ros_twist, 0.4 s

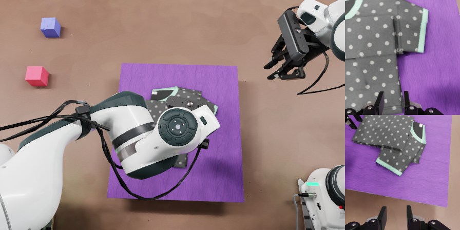R 298 -268 314, -9 45 -89, 99 16 -2, 32. L 118 -25 213, 18 -9 -98, -25 -97 4, 31. Camera -96 7 1032, 34 1 -94, 0 -100 -1

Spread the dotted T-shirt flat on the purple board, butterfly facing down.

right_twist: {linear: {x: 0.003, y: -0.004, z: -0.004}, angular: {x: 0.01, y: -0.01, z: 0.00}}
right_gripper: {position: 0.032}
left_twist: {linear: {x: -0.003, y: -0.005, z: -0.007}, angular: {x: 0.00, y: 0.00, z: 0.04}}
left_gripper: {position: 0.031}
